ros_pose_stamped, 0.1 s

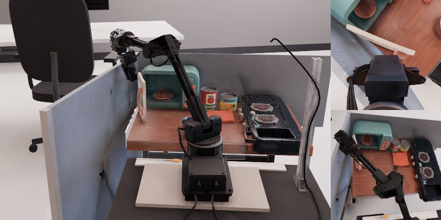R 381 237 164, 21 -26 -94, -82 -58 -2, 16. Camera -999 53 566, 93 4 -36, 5 -100 0
pose: {position: {x: 0.3811, y: 0.2371, z: 0.1635}, orientation: {x: 0.875, y: -0.454, z: 0.155, w: 0.070}}
gripper: {position: 0.0164}

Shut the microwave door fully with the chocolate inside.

pose: {position: {x: 0.3817, y: 0.2323, z: 0.1576}, orientation: {x: 0.876, y: -0.451, z: 0.154, w: 0.072}}
gripper: {position: 0.0159}
